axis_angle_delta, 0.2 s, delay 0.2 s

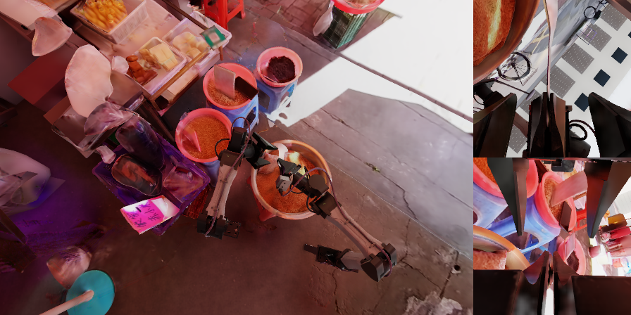R 331 116 786, 43 89 -16, 62 -16 77, 5. L 352 160 785, 45 -72 -53, 63 -17 76, 78. Camera 44 233 1671, 28 7 -96, 26 -97 0

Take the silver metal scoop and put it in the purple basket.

right gripper: 0.0
left position: 0.3 -0.2 -0.1; rotation: -0.48 -0.88 0.02 0.8; gripper: 7.8
